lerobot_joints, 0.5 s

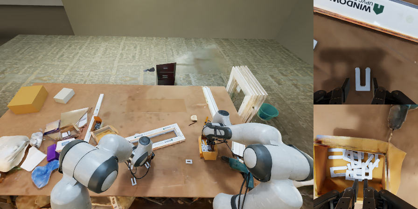R joints -34 11 27 -133 -7 138 91, 495 -409 118, -8 1 -100, -100 4 8, 14. L joints -26 16 -8 -145 5 160 -71, 375 91 34, 0 0 -100, 54 -84 0, 44. Camera -49 50 1151, 69 -4 -73, -3 -100 2
{"right_j1.pos": -33.8, "right_j2.pos": 11.2, "right_j3.pos": 26.7, "right_j4.pos": -133.2, "right_j5.pos": -7.5, "right_j6.pos": 138.4, "right_j7.pos": 90.6, "right_grip.pos": 15, "left_j1.pos": -25.9, "left_j2.pos": 15.6, "left_j3.pos": -7.5, "left_j4.pos": -145.2, "left_j5.pos": 5.2, "left_j6.pos": 160.5, "left_j7.pos": -71.4, "left_grip.pos": 50}

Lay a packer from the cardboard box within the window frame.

{"right_j1.pos": -32.4, "right_j2.pos": 17.9, "right_j3.pos": 24.3, "right_j4.pos": -134.0, "right_j5.pos": -12.9, "right_j6.pos": 145.2, "right_j7.pos": 94.7, "right_grip.pos": 15, "left_j1.pos": -25.9, "left_j2.pos": 15.4, "left_j3.pos": -7.5, "left_j4.pos": -145.2, "left_j5.pos": 5.2, "left_j6.pos": 160.3, "left_j7.pos": -71.4, "left_grip.pos": 49}
